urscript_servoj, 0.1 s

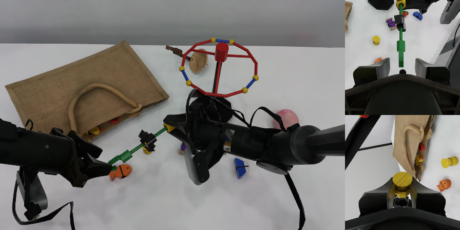R joints 24 114 -42 -41 -52 -65, 318 24 169, 43 85 -32, -28 -21 -94, 21. L joints -6 76 -33 -51 46 -102, 221 160 192, 19 -61 -77, -77 -58 27, 45. Camera 4 1 698, 54 4 -84, 3 -100 -2
servoj([0.4246, 1.9896, -0.7339, -0.7128, -0.9127, -1.1344]) # right
rq_move(200) # right
servoj([-0.1038, 1.3185, -0.5729, -0.8863, 0.8071, -1.7783]) # left
rq_move(140) # left

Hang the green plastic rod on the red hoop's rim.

rq_move(255) # right
servoj([-0.1269, 1.3632, -0.5914, -0.9382, 0.7926, -1.7978]) # left
